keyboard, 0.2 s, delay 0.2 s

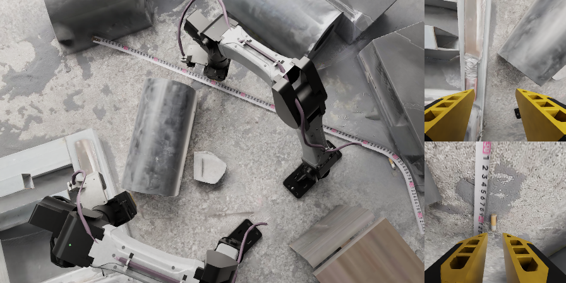R 18 932 345, 1 100 0, 21 0 98, 21. L -242 781 -62, -6 99 14, 89 -1 45, 61. Camera 981, 0 99 13, 100 0 0

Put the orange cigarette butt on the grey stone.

R> f6 s1
